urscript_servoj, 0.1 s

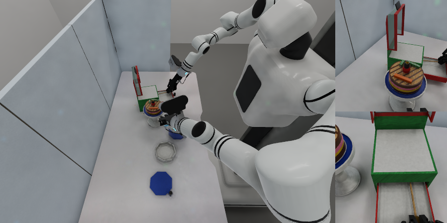R joints 10 79 -124 -103 33 48 32, 377 -280 75, 52 12 -84, 23 -97 0, 10. L joints -57 -71 165 96 156 7 -235, 394 8 175, 38 -67 -64, -87 -50 0, 16. Camera 375 431 730, 0 -64 -77, -100 -1 0
servoj([0.1785, 1.3741, -2.1715, -1.7975, 0.5823, 0.8442, 0.5503]) # right
rq_move(213) # right
servoj([-0.9931, -1.2459, 2.8820, 1.6832, 2.7205, 0.1136, -4.1077]) # left
rq_move(190) # left

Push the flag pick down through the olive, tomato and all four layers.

servoj([0.1251, 1.3526, -2.1681, -1.8544, 0.5622, 0.8464, 0.5605]) # right
rq_move(255) # right
rq_move(191) # left
